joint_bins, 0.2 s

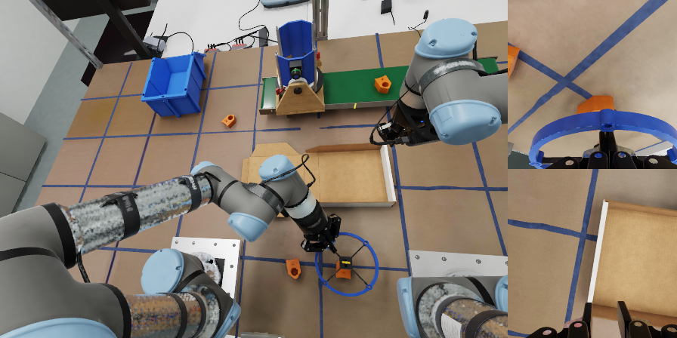R joints 96 -100 119 -109 -91 175, 379 -206 195, 0 0 -100, -21 98 0, 26. L joints -123 -88 -141 -50 56 -75, 105 -37 89, -40 -41 -82, 71 -71 0, 3. Camera -2 2 859, 40 24 -89, 9 -97 -22

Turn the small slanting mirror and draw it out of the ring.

158 115 133 135 128 109 75 128 128 128 128 128 128 1
